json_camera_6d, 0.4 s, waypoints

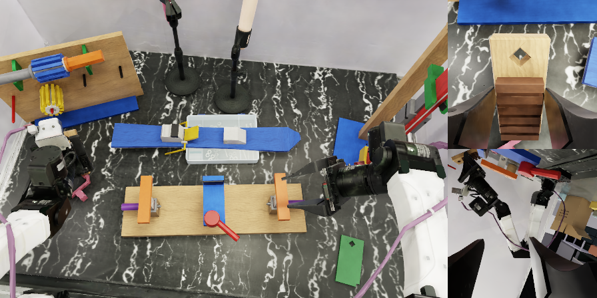R 138 84 679, -77 17 61, 20 98 -3, 51. L -390 13 870, -26 -58 77, 96 -24 14, 52. Camera 893, 1 -41 -91
{"right": {"position": [0.138, 0.084, 0.679], "rotation": [0.602, -0.094, 0.793, 0.196, 0.980, -0.032], "gripper": 0.051}, "left": {"position": [-0.390, 0.013, 0.870], "rotation": [-0.106, -0.776, -0.622, 0.961, -0.240, 0.137], "gripper": 0.052}}

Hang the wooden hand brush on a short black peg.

{"right": {"position": [0.138, 0.084, 0.679], "rotation": [0.602, -0.093, 0.793, 0.195, 0.980, -0.033], "gripper": 0.051}, "left": {"position": [-0.352, -0.061, 0.859], "rotation": [0.000, -0.455, -0.890, 0.954, -0.266, 0.136], "gripper": 0.011}}
